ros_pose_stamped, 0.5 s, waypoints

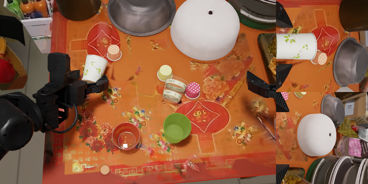R 482 -344 149, 78 22 -58, 27 -96 0, 108. L 554 135 33, 66 -29 -70, -32 -94 9, 82. Camera 152 23 782, 41 -4 -91, -9 -100 0
right_pose: {position: {x: 0.4822, y: -0.3436, z: 0.1489}, orientation: {x: -0.880, y: -0.121, z: -0.455, w: 0.064}}
right_gripper: {position: 0.1078}
left_pose: {position: {x: 0.5543, y: 0.1350, z: 0.0329}, orientation: {x: 0.911, y: -0.135, z: 0.375, w: 0.102}}
left_gripper: {position: 0.0817}

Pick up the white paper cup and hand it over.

left_pose: {position: {x: 0.5596, y: 0.1333, z: 0.0297}, orientation: {x: 0.911, y: -0.134, z: 0.375, w: 0.102}}
left_gripper: {position: 0.0514}
